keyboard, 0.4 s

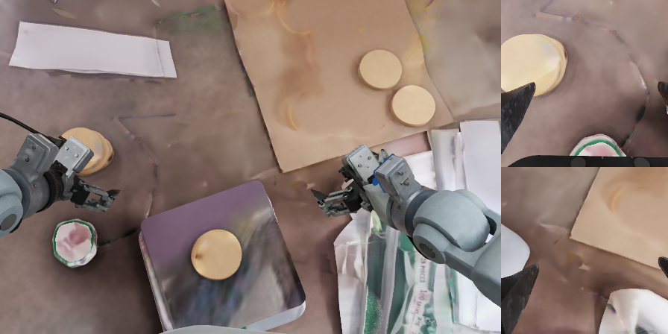R 144 1068 322, -42 76 49, 75 0 66, 101. L -269 1072 317, 27 88 38, 82 -1 -57, 101. Camera 1192, 0 96 30, 100 0 0

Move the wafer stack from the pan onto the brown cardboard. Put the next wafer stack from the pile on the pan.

R> a41 r15 s39 q8 x1 L> a45 f19 w30 x1
